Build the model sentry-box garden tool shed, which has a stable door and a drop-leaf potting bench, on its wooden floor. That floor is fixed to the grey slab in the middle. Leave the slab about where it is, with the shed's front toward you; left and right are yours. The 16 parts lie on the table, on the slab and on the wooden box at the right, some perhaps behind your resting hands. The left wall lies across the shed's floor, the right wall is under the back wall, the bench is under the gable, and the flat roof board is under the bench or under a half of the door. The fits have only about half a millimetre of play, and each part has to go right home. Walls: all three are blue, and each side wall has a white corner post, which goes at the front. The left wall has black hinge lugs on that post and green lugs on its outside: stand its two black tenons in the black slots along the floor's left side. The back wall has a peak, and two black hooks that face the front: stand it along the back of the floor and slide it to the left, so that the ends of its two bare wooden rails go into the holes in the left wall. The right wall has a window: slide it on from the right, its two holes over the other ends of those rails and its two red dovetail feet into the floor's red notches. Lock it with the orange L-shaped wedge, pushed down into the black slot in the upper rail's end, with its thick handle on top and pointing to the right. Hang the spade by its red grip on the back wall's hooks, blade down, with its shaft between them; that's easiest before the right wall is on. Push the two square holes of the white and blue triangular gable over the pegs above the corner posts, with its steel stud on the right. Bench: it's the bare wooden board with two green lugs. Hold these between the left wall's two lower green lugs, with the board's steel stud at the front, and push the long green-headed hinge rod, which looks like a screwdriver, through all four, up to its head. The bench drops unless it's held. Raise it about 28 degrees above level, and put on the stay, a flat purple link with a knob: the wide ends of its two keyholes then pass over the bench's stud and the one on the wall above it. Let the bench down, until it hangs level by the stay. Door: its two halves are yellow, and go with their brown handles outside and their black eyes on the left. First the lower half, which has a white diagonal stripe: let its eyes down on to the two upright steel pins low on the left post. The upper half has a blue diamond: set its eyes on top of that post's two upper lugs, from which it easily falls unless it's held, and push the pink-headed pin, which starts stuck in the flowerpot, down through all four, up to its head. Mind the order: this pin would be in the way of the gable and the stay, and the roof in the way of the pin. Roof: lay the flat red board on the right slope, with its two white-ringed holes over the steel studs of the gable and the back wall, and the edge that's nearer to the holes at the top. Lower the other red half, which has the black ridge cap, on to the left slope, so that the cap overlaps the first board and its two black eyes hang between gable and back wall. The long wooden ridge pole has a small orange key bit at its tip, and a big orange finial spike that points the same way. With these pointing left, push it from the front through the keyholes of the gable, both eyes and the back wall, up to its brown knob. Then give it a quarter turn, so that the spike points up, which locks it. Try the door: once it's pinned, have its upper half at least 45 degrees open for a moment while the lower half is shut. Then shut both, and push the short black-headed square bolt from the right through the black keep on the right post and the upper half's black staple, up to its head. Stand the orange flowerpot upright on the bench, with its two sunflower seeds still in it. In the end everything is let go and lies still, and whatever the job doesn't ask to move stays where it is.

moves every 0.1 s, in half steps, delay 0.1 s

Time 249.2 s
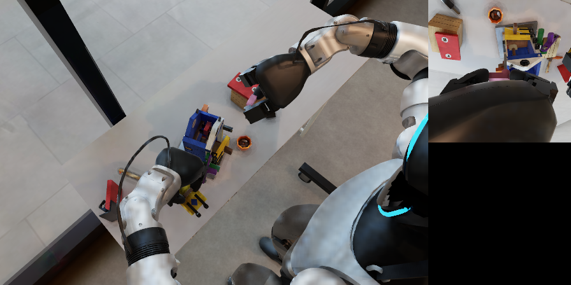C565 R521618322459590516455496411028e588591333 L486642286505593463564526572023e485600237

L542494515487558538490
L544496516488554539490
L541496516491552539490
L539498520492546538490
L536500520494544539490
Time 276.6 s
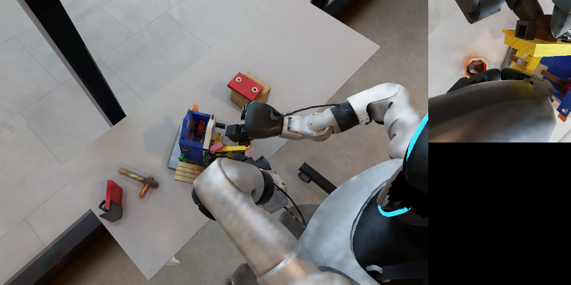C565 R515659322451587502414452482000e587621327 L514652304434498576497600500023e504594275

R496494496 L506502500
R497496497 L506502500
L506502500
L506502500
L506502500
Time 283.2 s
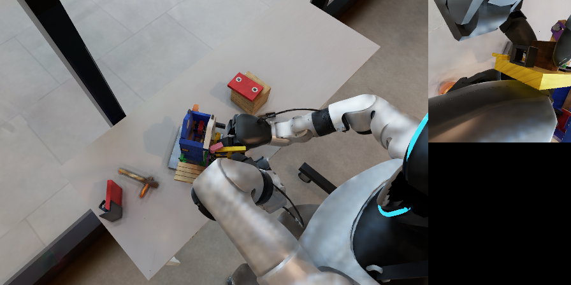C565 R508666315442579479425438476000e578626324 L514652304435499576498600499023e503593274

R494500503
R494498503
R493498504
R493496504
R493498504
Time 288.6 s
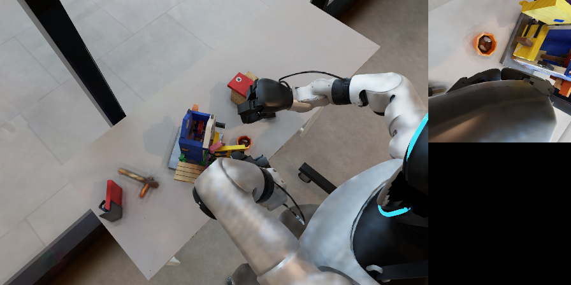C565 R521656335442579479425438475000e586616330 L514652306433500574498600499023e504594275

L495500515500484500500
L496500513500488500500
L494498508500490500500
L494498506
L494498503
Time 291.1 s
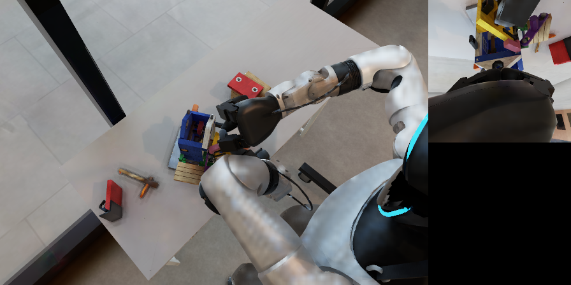C565 R505631313435571527459497409000e579602334 L514652308426501568499600498023e506594276

R479524493521492502500
R483528503510498502500
R484528507
R487520504
R489512503
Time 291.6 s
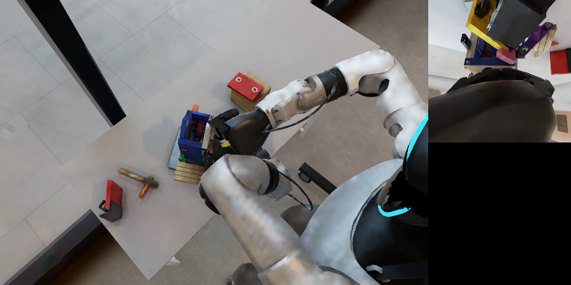C565 R502637311433567532464508407000e574605333 L514652308426500568499600498023e506594276

R493504501
R496500499
hold
R497498497
hold
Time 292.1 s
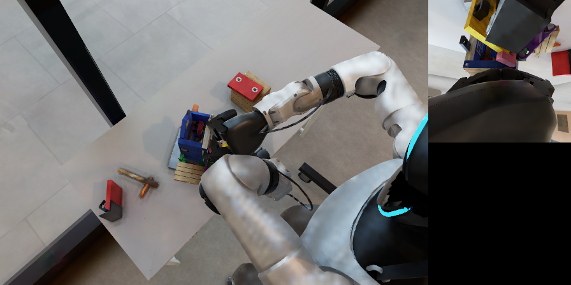C565 R501639312433567532464509407000e573606333 L514652308426500568499600498023e506594276

hold
hold
hold
R499504496501502499500
R500508492504502499500
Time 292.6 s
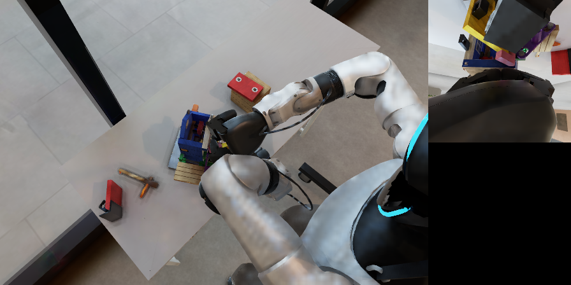C565 R501639311433566533464509407000e573606333 L514652308426500568499600498023e506594276

R500510492
R499512496
R499512499
R500512503
R501508501
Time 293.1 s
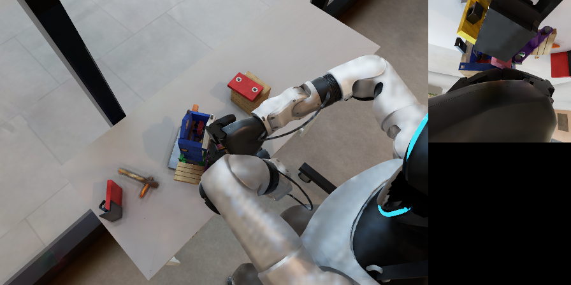C565 R501640310432565534463510408000e572607332 L514652308426500567499600498023e506594276

R501506501
R501506501
R503506503
R503506503
R501506501
R501506501
R503504500
R500500500
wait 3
R501492499 L500502500
R503484500
R511468500499502501500
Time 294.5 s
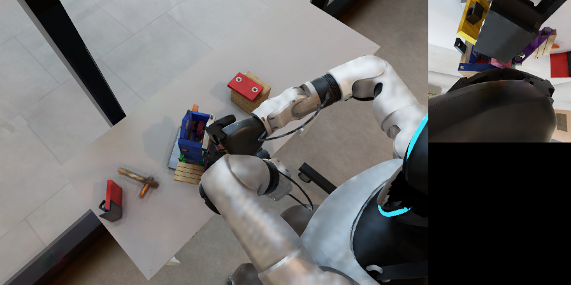C565 R501641310433566534464511407000e573607333 L514652308426501567499600498023e506594276

R518452502497504503500
R538450516484512507500
R553454532472522508500
R578470564455540511500
R588478579443548513500
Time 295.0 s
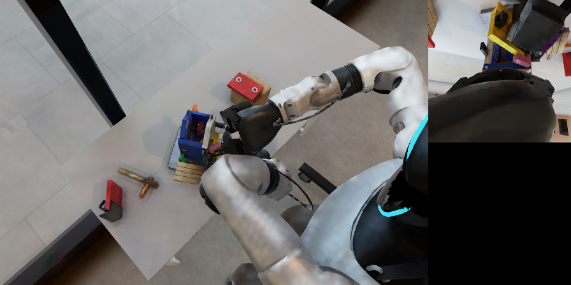C565 R510636316439571536452504412000e583602333 L514652308426500568498600498023e506594276

R596486591438554513500
R596484599439558515500
R596486602438560513500
R596490605438562513500
R600494606436562512500
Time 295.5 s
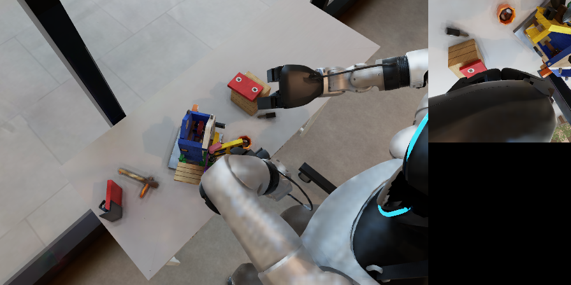C565 R530635334450582526424471442000e601594328 L514652308426500568499600498023e506594276

R604498611438564510500
R604498608439562509500
R603498606442560509500
R582496585457546508500
R563494565472536505500
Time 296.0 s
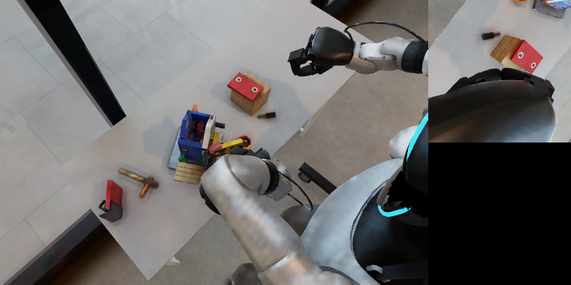C565 R552635358454589504411454504000e605591325 L514652308426500568499600498023e506594276

R536492537486520503500
R519494520496512501500
R510496513501506501500
R507496510503506500500
R508496511503506500500
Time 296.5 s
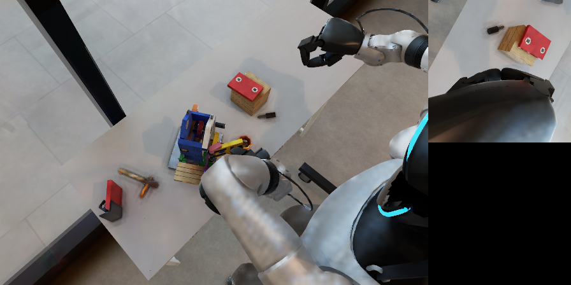C565 R557635364453588499413454517000e605592325 L514652308426500568499600498023e506594276

R510494510503506500500
R507496507
R504498507
R501498504
hold
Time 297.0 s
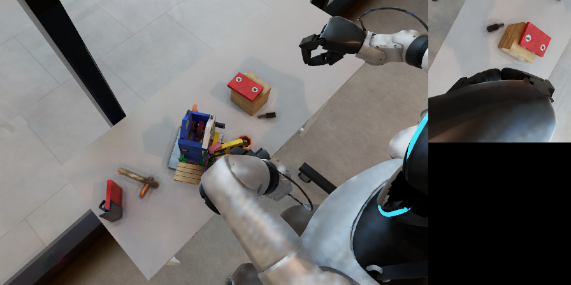C565 R558634365453588501413454519000e605592325 L514652308426500568499600498023e506595276

hold
hold
L499500504
L498500507500496500500
L498500513500490500500
L498500516500484500500
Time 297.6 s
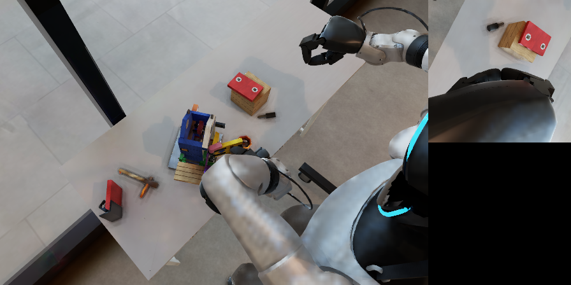C565 R558634365453588501413454519000e605592325 L514652309426500567498600498023e507595277

L494498520500480500500
L494498523501478499500
L491498522501478499500
L488498522501478499500
L485498522500478500500
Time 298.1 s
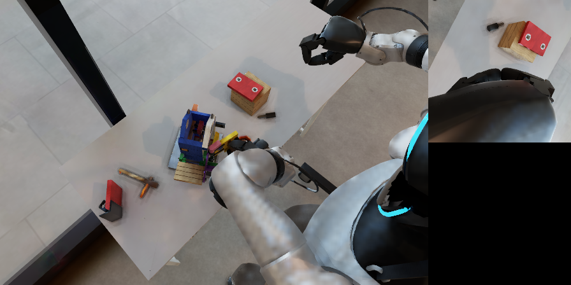C565 R558634365453588501413454519000e605592325 L513653313417500556498600498023e510596278

L484498521500476500500
L484500518500476497500
L483498517500478497500
L487498513500486497500
L487498510500488500500
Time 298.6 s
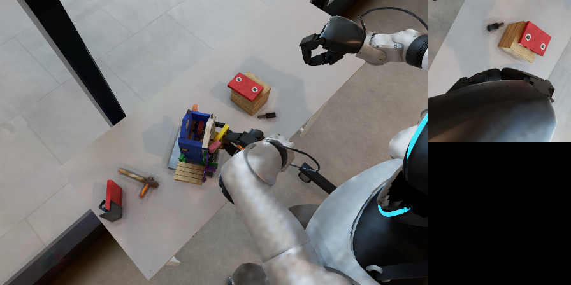C565 R558634365453588501413454519000e605592325 L511653318410500544499600498023e513598280

L487498510500486500500
L490498507500488500500
L487498507501488499500
L487498507501488499500
L489500505500488500500
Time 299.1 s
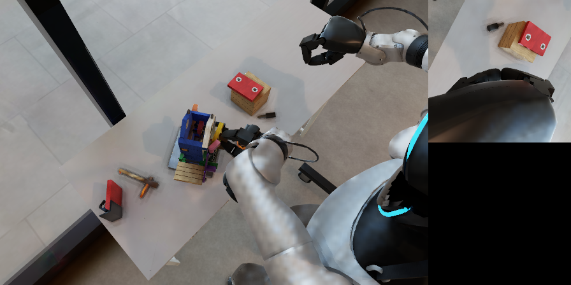C565 R558634365453588501413454519000e605592325 L509653320407500537499600498023e515599280

L490498504500490500500
L491498503500494500500
L493498501
L496498501
L496498501
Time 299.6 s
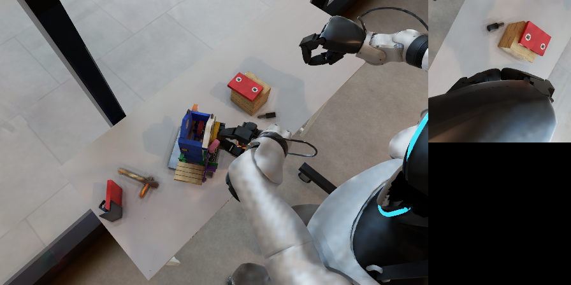C565 R558634365453588501413454519000e605592325 L508653321406500533499600498023e516600281

L494498500
hold
hold
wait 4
L499500501500498500529
L500500500500498500529
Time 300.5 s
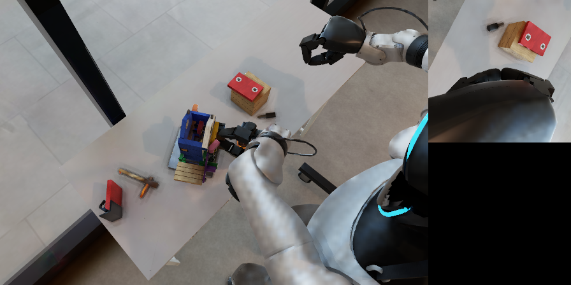C565 R558634365453588501413454519000e605592325 L507653321405500532499600497024e516600281

L500498500501500501520
L504502499500502500514
L506502500499502499510
L503502500499500499507
L503502500499500499506
